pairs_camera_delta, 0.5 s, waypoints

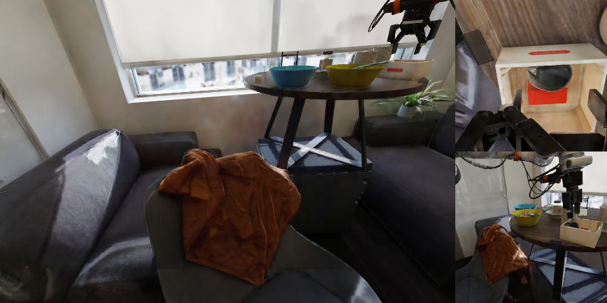R 696 -389 720, 16 83 54, -42 -43 80, 69. Camera 144, -5 -87 -49

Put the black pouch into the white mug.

position x=+2 y=+40 z=+24 rotation rx=+1.3 ry=+2.0 rz=-3.9 grip=-1
